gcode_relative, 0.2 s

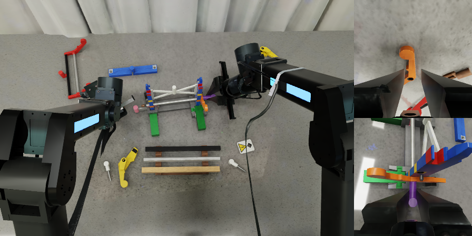R 492 -99 63, 19 52 -83, 97 4 25, 11. L 476 223 32, 40 22 -89, -47 88 1, 22. Camera 148 36 761, 37 -4 -93, -9 -100 0

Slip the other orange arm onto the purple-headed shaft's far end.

T1 G91 G1 X0.0 Y0.0 Z0.0 A0.0 B0.0 C0.0 S0.0
T2 G91 G1 X1.3 Y0.3 Z-6.4 A0.0 B-0.2 C0.0 S22.8
